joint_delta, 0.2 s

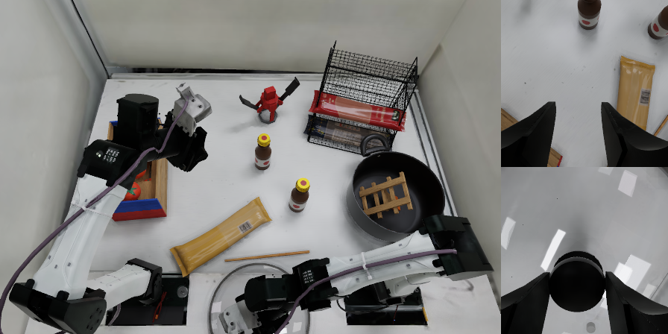R joints 99 83 49 -23 -8 -18, -62 21 69, -22 51 -83, 89 46 5, 47. L joints -18 64 78 -52 22 18, 264 161 293, 56 -59 -58, -73 -69 0, 40. Camera -155 46 951, 49 -1 -87, 0 -100 1

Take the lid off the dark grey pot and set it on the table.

R506519474546471497455 L500500500500500500499
